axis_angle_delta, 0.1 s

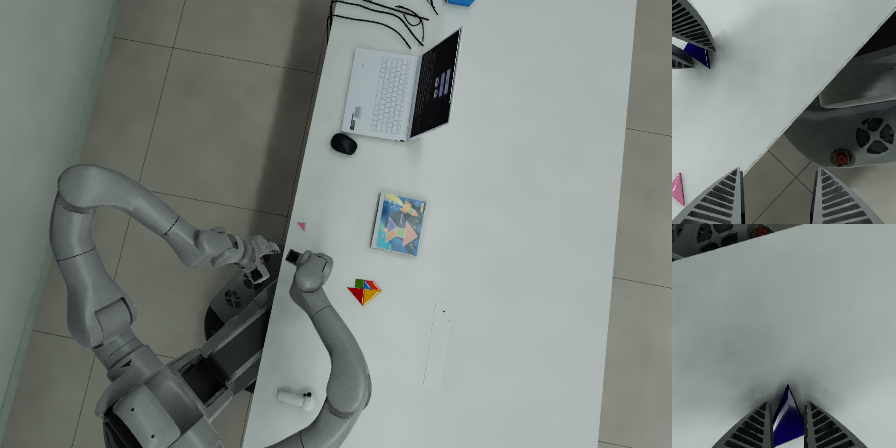R 439 31 16, 0 0 -100, 92 39 0, 23. L 349 169 84, 17 -13 -98, -97 16 -19, 52. Camera 456 -37 1477, 9 10 -99, 76 -65 0

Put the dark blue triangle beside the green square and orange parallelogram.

right position: 0.1 -0.2 1.7; rotation: -0.26 -0.01 0.97 0.4; gripper: 1.9
left gripper: 5.4
